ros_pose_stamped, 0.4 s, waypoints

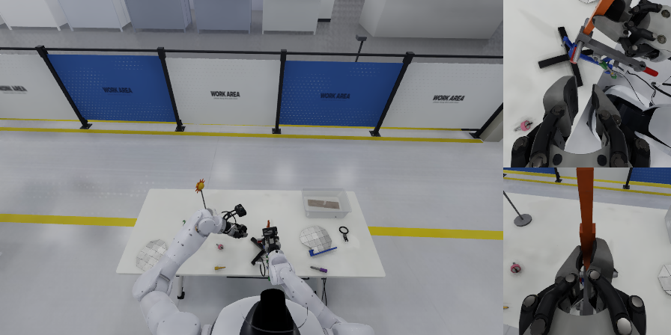R 508 -28 243, 94 23 -24, 23 -97 -1, 14. L 480 86 264, 15 -74 -66, -83 -46 33, 17. Camera -101 44 1323, 70 2 -71, 3 -100 0
right_pose: {position: {x: 0.5081, y: -0.0276, z: 0.2431}, orientation: {x: -0.783, y: -0.088, z: -0.611, w: 0.077}}
right_gripper: {position: 0.0139}
left_pose: {position: {x: 0.4801, y: 0.0856, z: 0.2642}, orientation: {x: 0.816, y: -0.405, z: 0.253, w: 0.325}}
left_gripper: {position: 0.0172}

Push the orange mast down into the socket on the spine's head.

right_pose: {position: {x: 0.5075, y: -0.0261, z: 0.2304}, orientation: {x: -0.784, y: -0.090, z: -0.609, w: 0.079}}
right_gripper: {position: 0.0000}
left_pose: {position: {x: 0.4801, y: 0.0856, z: 0.2641}, orientation: {x: 0.816, y: -0.404, z: 0.253, w: 0.325}}
left_gripper: {position: 0.0169}
